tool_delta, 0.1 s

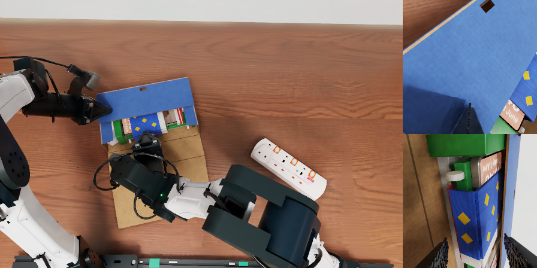R -144 688 269, -22 46 86, -13 -89 44, 48. L -259 672 353, 67 69 27, 69 -45 -57, 0. Camera 750, -1 92 39, 100 1 0

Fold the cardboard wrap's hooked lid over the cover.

R489486484511506501478 L498499500
